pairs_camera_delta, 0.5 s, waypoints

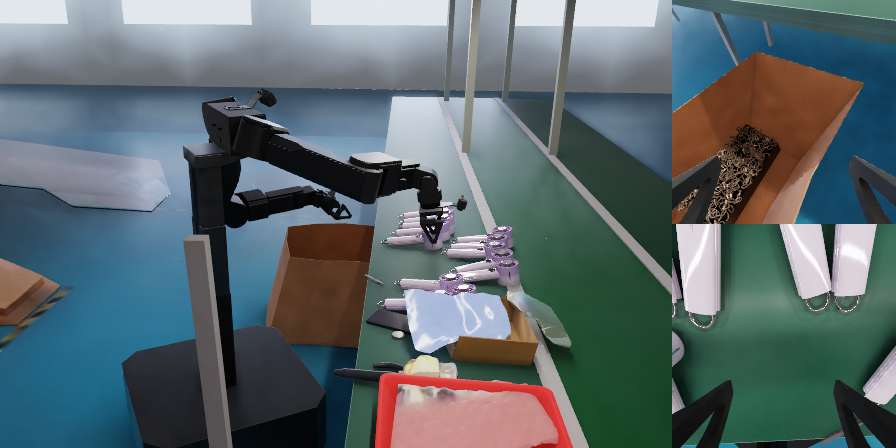R 290 33 1874, 14 94 30, -14 32 -94, 79. L 29 -54 2545, 73 35 59, 44 42 -79, 99. Base. Camera 784, 0 -94 -34

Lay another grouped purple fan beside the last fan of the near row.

R: position x=-18 y=+70 z=-143 rotation rx=+1.7 ry=+16.4 rz=+5.5 grip=+1 | L: position x=+0 y=+0 z=+0 | base forward=+0 left=+0 turn_left=+0.0
